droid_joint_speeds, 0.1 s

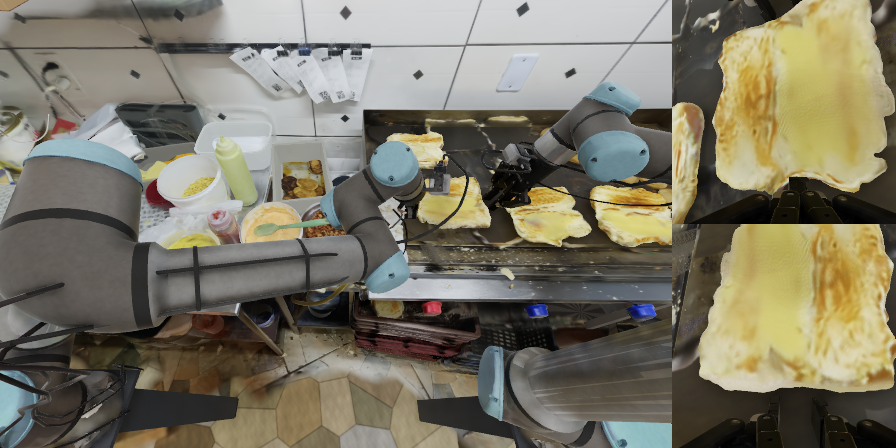R joints 72 -89 113 -109 -75 70, 479 -456 13, -1 27 -96, 100 2 0, 30. L joints 20 -46 67 -142 -75 -146, 484 -254 10, 40 -38 -83, -88 9 -47, 0. Camera 15 -45 594, 55 1 -83, 1 -100 0

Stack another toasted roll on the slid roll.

[0.02, 0.01, -0.01, -0.01, 0.00, 0.03, 0.66, 0.00, 0.00, -0.01, 0.01, 0.01, 0.00, 1.00]
